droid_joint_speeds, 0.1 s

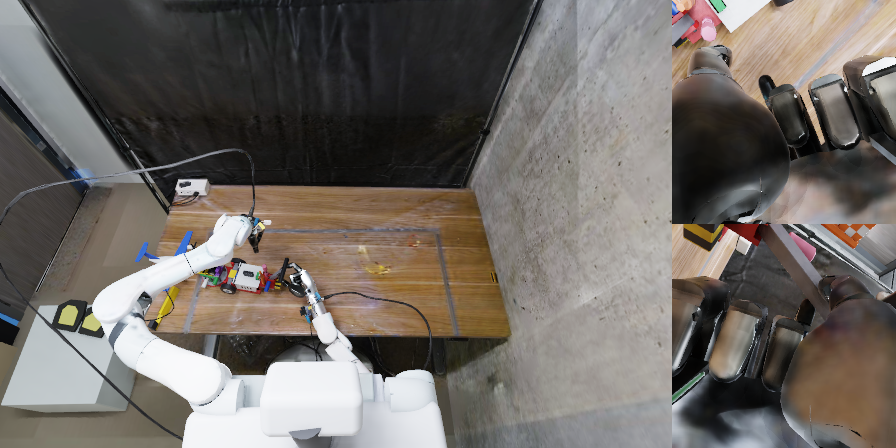R joints -60 0 -30 -71 -14 35 -20, 483 151 148, 26 96 12, -97 25 7, 11, tips -24 -151 235, -24 -171 237, -7 -144 142, 13 -146 138, 32 -150 128. L joints -39 68 99 -126 13 36 -56, 541 230 250, -23 18 -96, 97 8 -22, 33, tips -34 147 232, -34 189 233, -12 152 144, 5 158 133, 24 162 123. Camera -106 -29 1373, 55 -2 -83, -2 -100 2

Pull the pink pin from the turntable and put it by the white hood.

[0.09, 0.04, -0.02, 0.13, 0.00, 0.04, 0.00, 1.00, 0.000, 0.000, 0.000, 0.000, 0.000, 0.000, 0.000, 0.000, 0.000, 0.000, 0.000, 0.000, 0.000, 0.000, 0.000, -0.01, 0.19, -0.10, 0.12, -0.10, -0.19, 0.08, 0.63, 0.000, 0.000, 0.000, 0.000, 0.000, 0.000, 0.000, 0.000, 0.000, 0.000, 0.000, 0.000, 0.000, 0.000, 0.000]
